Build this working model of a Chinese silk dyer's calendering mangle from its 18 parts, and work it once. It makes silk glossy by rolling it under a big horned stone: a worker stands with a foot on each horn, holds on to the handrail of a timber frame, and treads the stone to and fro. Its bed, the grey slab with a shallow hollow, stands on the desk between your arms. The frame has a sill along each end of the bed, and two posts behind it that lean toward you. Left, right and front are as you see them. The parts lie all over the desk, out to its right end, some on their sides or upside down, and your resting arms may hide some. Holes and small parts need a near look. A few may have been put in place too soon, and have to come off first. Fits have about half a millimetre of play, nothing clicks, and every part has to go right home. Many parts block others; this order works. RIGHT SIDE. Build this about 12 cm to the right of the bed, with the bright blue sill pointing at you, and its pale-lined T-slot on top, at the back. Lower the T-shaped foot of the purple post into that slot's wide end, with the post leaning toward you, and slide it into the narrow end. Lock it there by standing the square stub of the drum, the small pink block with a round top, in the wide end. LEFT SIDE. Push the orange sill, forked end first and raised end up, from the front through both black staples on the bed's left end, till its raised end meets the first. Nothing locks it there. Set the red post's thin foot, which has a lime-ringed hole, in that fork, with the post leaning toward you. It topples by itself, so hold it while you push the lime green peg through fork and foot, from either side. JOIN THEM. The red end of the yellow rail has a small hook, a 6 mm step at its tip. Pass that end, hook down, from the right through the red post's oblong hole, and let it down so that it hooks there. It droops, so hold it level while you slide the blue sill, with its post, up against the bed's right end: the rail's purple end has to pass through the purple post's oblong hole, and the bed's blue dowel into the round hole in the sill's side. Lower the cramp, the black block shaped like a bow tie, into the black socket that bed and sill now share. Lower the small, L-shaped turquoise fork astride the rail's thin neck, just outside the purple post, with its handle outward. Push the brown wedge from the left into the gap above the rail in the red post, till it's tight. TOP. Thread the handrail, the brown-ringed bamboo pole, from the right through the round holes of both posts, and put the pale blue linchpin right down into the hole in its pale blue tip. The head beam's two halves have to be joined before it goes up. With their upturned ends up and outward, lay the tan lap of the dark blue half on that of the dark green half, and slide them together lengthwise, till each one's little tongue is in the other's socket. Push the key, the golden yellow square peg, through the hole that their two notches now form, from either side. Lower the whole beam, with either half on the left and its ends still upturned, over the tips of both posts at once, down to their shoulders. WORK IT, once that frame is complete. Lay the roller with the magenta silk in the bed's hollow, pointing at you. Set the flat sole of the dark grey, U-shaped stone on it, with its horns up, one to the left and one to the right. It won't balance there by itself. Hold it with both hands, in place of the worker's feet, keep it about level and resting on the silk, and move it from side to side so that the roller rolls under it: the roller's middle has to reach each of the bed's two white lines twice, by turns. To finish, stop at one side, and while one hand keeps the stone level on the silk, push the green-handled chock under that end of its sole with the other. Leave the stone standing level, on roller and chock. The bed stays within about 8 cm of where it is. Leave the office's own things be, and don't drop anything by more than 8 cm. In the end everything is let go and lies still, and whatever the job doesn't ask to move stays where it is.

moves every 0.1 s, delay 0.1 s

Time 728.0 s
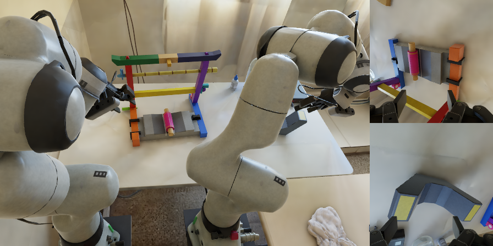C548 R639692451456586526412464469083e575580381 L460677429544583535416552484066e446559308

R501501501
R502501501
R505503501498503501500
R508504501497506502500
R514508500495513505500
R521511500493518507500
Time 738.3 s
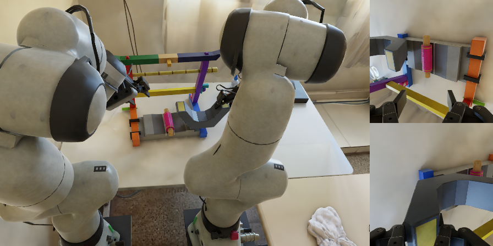C548 R551695451449585516414451487040e549561357 L473674437544583535416552483066e452559315

R462471511502500503490
R460471511502501503490
R457471511503501504490
R454471512503501504490
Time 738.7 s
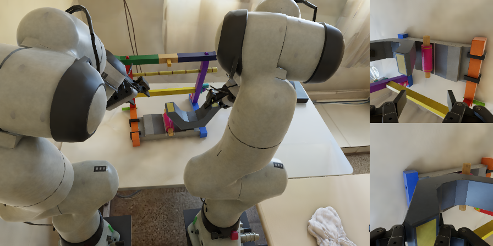C548 R540694451449585513414451484040e547560355 L473674437544583535416552483066e452559315

R462471513503501504490
R464473512503502504490 Le506501500
R467476510503503504490 Le507501500
R467479509502503504490
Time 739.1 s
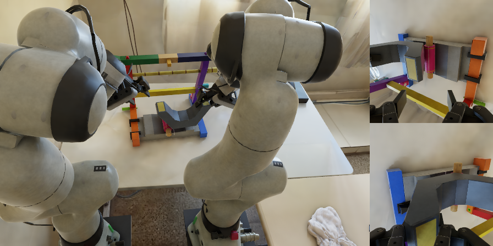C548 R530693451449585513414451482040e545560353 L473674438544583535416552483066e453559315

R469482508502503504490
R470485508501503503490
R473488509501503502490
R478489510501503502490
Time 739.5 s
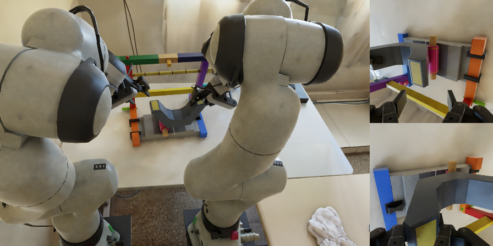C548 R524691450447584513415450481040e544559350 L472674438544583535416552483066e454559315

R481491510501503501490
R484492510501503501490
R486492511501503500490
R487493511501504500490
